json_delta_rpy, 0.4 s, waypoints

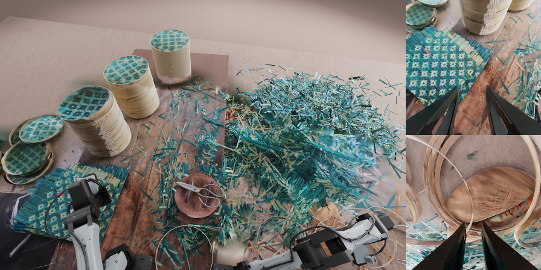R 186 -661 107, 0 -9 -100, -32 94 -8, 28. L 218 367 256, 54 33 -78, 53 -85 1, 47. Camera -28 -87 1111, 56 6 -82, 11 -99 0

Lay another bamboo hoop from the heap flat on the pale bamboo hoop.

{"right": {"position": {"x": -10.7, "y": -4.3, "z": -13.1}, "rotation": {"roll": 2.3, "pitch": -3.0, "yaw": 0.0}}, "left": {"position": {"x": 0.1, "y": 0.1, "z": 0.2}, "grip": 0.47}}
